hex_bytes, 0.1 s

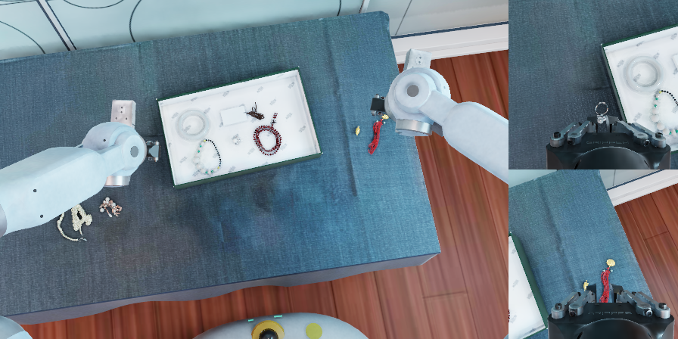R 274 1146 455, 3 96 28, 98 3 -20, 20. L -233 1201 392, 1 95 31, 100 1 -5, 15. Camera 1274, 0 96 28, 100 0 0

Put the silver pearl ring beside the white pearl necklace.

800800800800800800CE77CF76D7F08118077A2EBB
